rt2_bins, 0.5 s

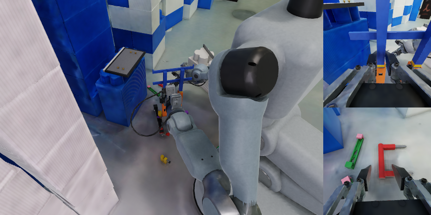R 611 -173 50, 69 17 -71, 21 -98 -3, 45. L 405 55 299, 84 -48 -26, -50 -86 0, 16. Camera -143 566 1000, 50 -44 -75, -66 -75 0

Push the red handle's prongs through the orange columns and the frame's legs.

0 129 127 126 129 128 126 144 128 128 128 128 128 128 255
